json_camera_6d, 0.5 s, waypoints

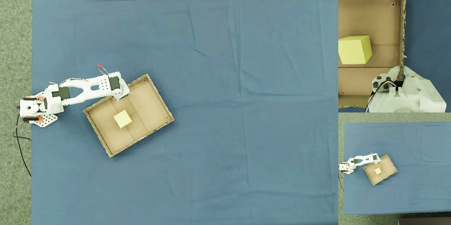R -143 -59 1198, -1 8 100, -51 -86 6, 4. Camera 1221, 2 -8 -100
{"arm": {"position": [-0.143, -0.059, 1.198], "rotation": [-0.860, 0.508, -0.050, -0.510, -0.858, 0.065], "gripper": 0.004}}

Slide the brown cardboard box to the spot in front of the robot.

{"arm": {"position": [-0.138, -0.093, 1.201], "rotation": [-0.853, 0.520, -0.051, -0.523, -0.850, 0.062], "gripper": 0.022}}
